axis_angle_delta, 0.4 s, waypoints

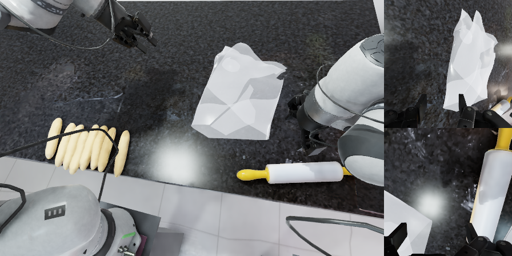R 379 -160 118, 7 9 -99, -91 -40 -10, 88. L 553 314 223, 6 -57 -82, 8 -82 57, 50. Camera 78 -15 717, 39 22 -89, 24 -96 -13

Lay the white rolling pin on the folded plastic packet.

right position: -4.3 -2.7 0.9; rotation: -0.41 0.44 -0.80 6.3
left position: 0.0 0.0 0.0; rotation: -0.73 0.68 0.05 0.4; gripper: 5.0
